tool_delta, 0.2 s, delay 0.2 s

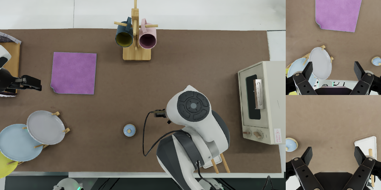R 127 684 -3, 5 100 -4, 100 -5 6, 87. L -398 555 81, 2 100 -9, 100 -1 7, 88. Camera 875, 1 99 11, 100 -1 0

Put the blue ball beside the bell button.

R478447526503502501500
